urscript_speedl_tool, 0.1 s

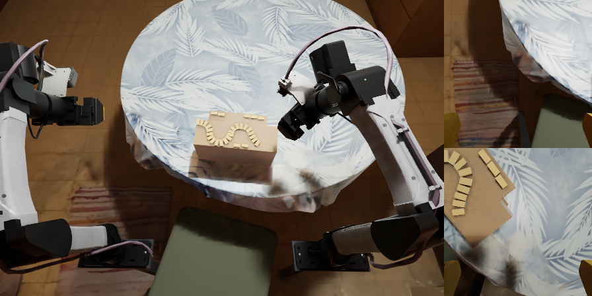R 181 573 415, -22 89 40, 70 -15 70, 93. L -370 536 397, 3 88 47, 100 -3 -1, 94. Camera 841, -2 87 49, 100 2 0

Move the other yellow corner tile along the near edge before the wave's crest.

speedl(in_tool([-0.034, 0.056, -0.039, -0.13, 0.02, 0.26]), a=5) # right
rq_move(0) # right
speedl(in_tool([0.000, 0.000, 0.000, 0.00, 0.00, 0.00]), a=5) # left
rq_move(0) # left
